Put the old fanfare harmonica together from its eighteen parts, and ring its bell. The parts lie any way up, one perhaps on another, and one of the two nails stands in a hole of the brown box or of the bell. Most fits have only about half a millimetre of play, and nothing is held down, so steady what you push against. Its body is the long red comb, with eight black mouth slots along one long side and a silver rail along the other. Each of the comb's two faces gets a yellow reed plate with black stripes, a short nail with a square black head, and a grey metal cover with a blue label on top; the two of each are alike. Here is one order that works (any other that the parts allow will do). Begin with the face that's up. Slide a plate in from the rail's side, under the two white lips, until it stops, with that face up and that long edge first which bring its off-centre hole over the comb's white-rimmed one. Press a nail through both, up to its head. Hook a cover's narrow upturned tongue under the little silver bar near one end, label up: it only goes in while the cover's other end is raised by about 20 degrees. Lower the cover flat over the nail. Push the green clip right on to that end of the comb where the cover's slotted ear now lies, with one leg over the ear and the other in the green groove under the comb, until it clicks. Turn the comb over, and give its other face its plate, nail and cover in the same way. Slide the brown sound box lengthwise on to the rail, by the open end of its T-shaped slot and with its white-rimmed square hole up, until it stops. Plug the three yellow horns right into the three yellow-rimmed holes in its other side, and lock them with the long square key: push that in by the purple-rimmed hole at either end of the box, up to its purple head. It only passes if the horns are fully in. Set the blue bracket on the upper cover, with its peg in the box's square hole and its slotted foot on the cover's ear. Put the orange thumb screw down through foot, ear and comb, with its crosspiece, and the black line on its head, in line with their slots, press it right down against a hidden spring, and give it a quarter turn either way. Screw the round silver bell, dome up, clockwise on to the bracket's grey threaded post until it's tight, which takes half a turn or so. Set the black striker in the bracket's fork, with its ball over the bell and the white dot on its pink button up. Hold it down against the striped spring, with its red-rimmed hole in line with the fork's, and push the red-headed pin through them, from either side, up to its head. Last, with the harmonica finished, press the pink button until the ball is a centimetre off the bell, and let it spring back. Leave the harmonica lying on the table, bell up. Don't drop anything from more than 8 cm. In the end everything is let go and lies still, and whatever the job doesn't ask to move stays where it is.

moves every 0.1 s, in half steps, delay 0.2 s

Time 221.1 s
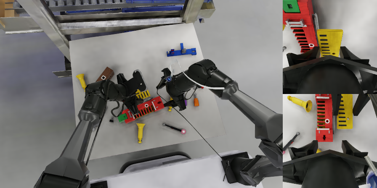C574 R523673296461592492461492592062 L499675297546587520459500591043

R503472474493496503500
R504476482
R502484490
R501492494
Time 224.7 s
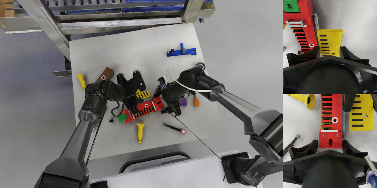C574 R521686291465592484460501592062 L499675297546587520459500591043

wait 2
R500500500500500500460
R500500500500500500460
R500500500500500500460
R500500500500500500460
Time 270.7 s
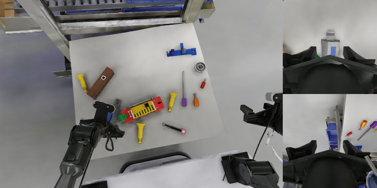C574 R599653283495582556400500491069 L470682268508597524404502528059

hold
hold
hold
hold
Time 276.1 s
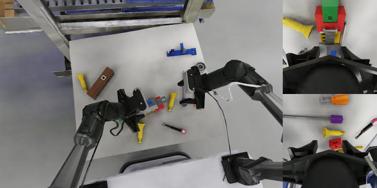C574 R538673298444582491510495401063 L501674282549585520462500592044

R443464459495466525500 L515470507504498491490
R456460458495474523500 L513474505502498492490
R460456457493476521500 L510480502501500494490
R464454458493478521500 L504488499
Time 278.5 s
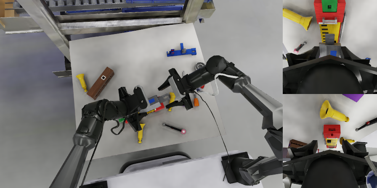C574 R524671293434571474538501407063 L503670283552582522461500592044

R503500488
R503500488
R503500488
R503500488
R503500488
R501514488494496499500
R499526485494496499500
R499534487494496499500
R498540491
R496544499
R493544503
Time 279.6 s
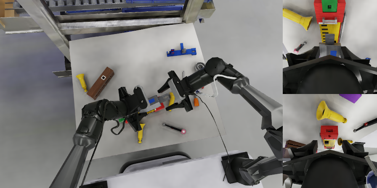C574 R523674290435570471540500408063 L503670283552582522461500592044

R492546509
R491544512502506498500
R492538519505508497500
R493542521505510495500
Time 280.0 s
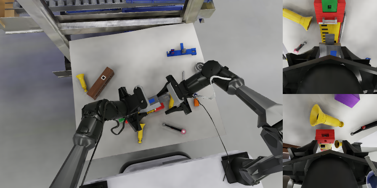C574 R523677288435568467543497410063 L503670283552582522461500592044

R493548521506510493500
R493554521508510493500
R495554523508510491500
R495560525508512491500
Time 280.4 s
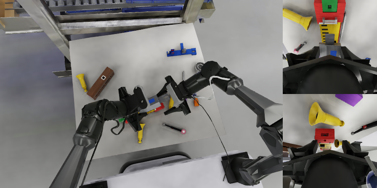C574 R522677287433567466544498410063 L503670283552582522461500592044

R494564529508512490500
R496564530508514490500
R498564530509514488500
R500564531507514485500
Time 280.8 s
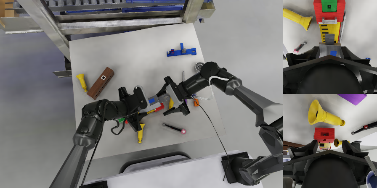C574 R521677287432565466545500411063 L503670283552582522461500592044

R500564531507514485500
R500564531507514485500
R500564531507514485500
R500564531507514485500
R502564531507514485500
R502564531507514485500
R502564531508514483500
R502564531508514483500
R502564531508514483500
R502564531507514485500
R502564531507514485500
R500500500500500500500
hold
R500506498
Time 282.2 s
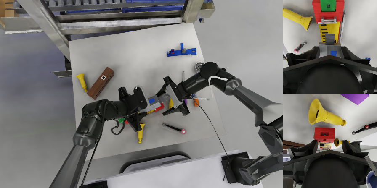C574 R520677287432564466545500411063 L503670283552582522461500592044

R500506498
R507500506499502496500
R512494513501504494500
R515500517500504490500
R514506519500504490500
R512506519500504492500
R512510519500504492500
R512512521500504492500
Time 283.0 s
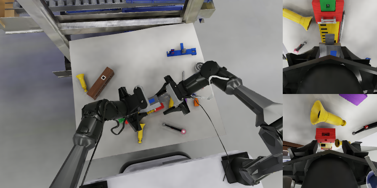C574 R521677288433567467544499410063 L503670283552582522461500592044

R512514521500504492500
R512516519500504492500
R513516515500504492500
R512514513499504494500
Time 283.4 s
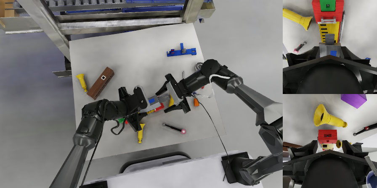C574 R522677290435569468543499410063 L503670283552582522461500592044

R510512512499504494500
R508512512
R508512512
R506510511
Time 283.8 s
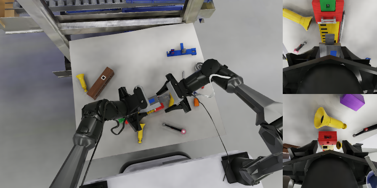C574 R523678290436570468542498409063 L503670283552582522461500592044

R506510511
R504510511
R502506509
R501504506
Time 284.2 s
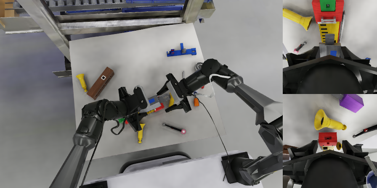C574 R524679291436570468542497409063 L503670283552582522461500592044

R501502504
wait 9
R493508503
R489514502502500500500
R487520501
R487520501
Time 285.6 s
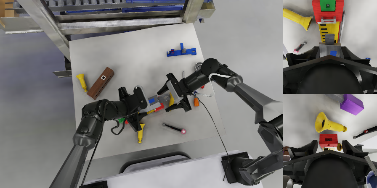C574 R524680291437571468541496409063 L503670283552582522461500592044

R485520501
R485520503505504503500
R484522507508504502500
R485524511510506502500
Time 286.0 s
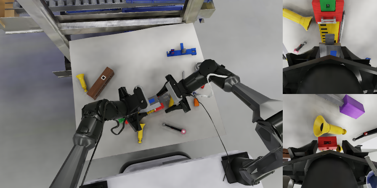C574 R523682290437570466543495410063 L503670283552582522461500592044

R485522515512506501500
R486520517512508501500
R488516520512508501500
R490514520510508500500
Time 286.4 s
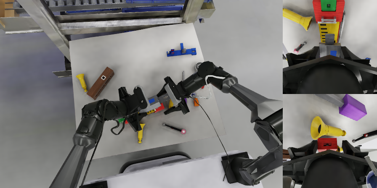C574 R522683289437569465544495410063 L503670283552582522461500592044

R491512521510508500500
R491512521510508500500
R491510521510508500500
R492508517508508500500
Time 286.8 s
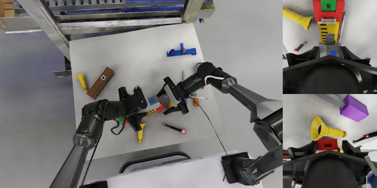C574 R522684289436569466544496410063 L503670283552582522461500592044

R495506513506506499500
R498504508
R499500504
hold
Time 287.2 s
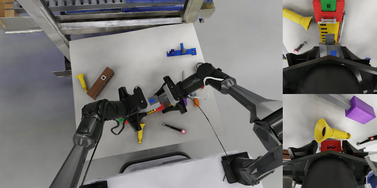C574 R521685291435570471541499409063 L503670283552582522461500592044

hold
hold
R501498496500502500460
R502496490498506500460
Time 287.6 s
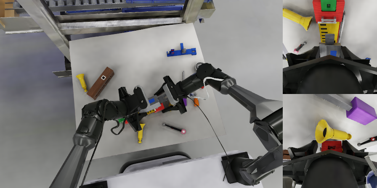C574 R521685291435571471541500409063 L503670283552582522461500592044

R502496492500506500460
R501494494500504500460
R501494496500500500460
R500494498
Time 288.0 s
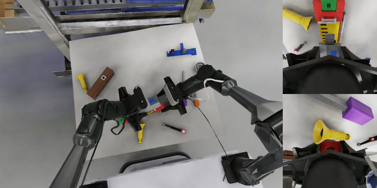C574 R521686290435571472538499408050 L503670283552582522461500592044

R500494498
R500494498
R500494498
R500494498
R500496498
R500496498
R500496498
R500496498
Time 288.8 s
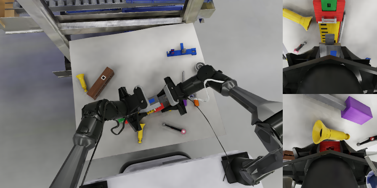C574 R521686290435571472538499408050 L503670283552582522461500592044

hold
hold
hold
L496510499
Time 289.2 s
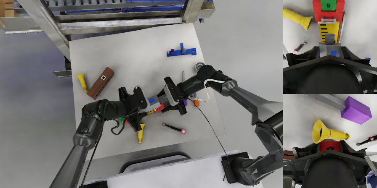C574 R522685290435571472538499408050 L503670283552582522461500592044

L495518497498498500490
L493522496
L493526494494496499490
L493526496494496499490
L490528498494494499490
L490526498494494499490
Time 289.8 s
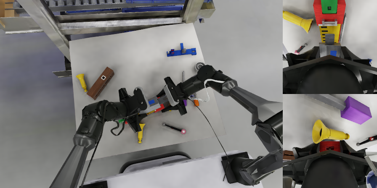C574 R522685290435571472539499408050 L503672283553582521462500592044

L490522498498496498490
L491518496
L491516496
L493512496
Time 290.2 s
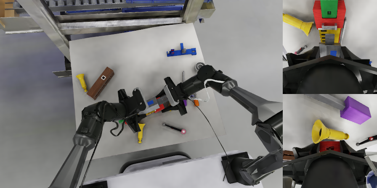C574 R522685290435571472539499408050 L502674282553582522461501592044

L494508499
L496508499
L496508499
L496506499
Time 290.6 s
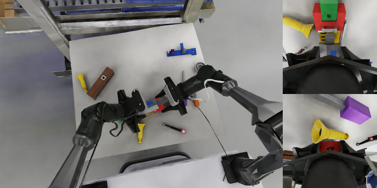C574 R522685290435571472539499408050 L502675282553582522461501592044

L498504498
hold
hold
hold
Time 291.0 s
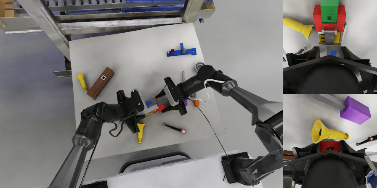C574 R522685290435571472539499408050 L501675282553582522460502592044

hold
L500502498498498498490
L499502496497496497490
L499500496
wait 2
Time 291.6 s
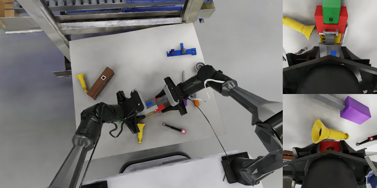C574 R522685290435571472539499408050 L501676281554582521459503591044

hold
L497500497500498500490
L493504494500496500490
L490506492
L488506489498500502490
L490506490
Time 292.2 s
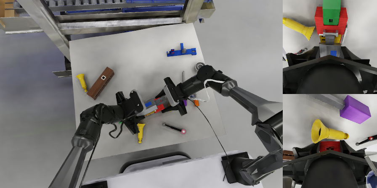C574 R521685289435571471540499408050 L500676281553582522457503590044

L490502490
L488502491497502503490
L489500494
L489500496500502502490
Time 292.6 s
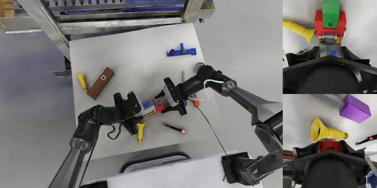C574 R521685289435571471539499408050 L499676281553582523456503590044

R501502504 L489502496
R503502505 L491502496
R503502503 L493502496
L497502497
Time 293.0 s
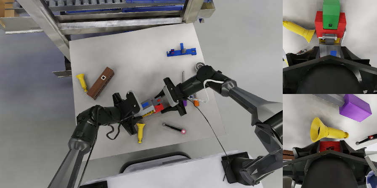C574 R521685289435570471539498408050 L498676280553582523455503589044

L497502495
L497502495
hold
hold
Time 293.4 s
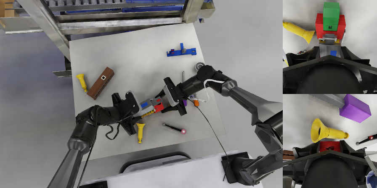C574 R521685289435571471539498408050 L497676280552582523456503590044

hold
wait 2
L503502503498504510490
L507504506496506520490
L507504508492506527490
